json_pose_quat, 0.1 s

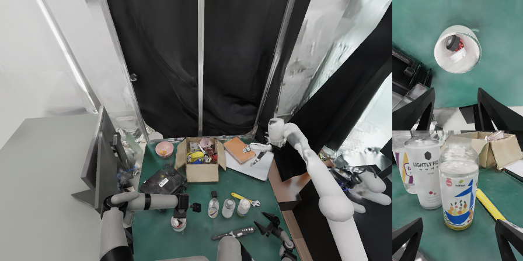R 303 -446 105, 75 64 -14, 65 -76 0, 76. L 337 21 205, 1 14 -99, -100 7 0, 46. Camera -60 -65 1280, 69 -4 -72, -8 -100 -2
{"right": {"position": [0.303, -0.446, 0.105], "rotation": [0.229, -0.708, -0.259, -0.616], "gripper": 0.076}, "left": {"position": [0.337, 0.021, 0.205], "rotation": [0.052, -0.678, 0.731, 0.049], "gripper": 0.046}}

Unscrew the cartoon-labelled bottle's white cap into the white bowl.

{"right": {"position": [0.301, -0.448, 0.108], "rotation": [0.229, -0.711, -0.263, -0.611], "gripper": 0.077}, "left": {"position": [0.337, 0.021, 0.210], "rotation": [0.053, -0.681, 0.729, 0.050]}}
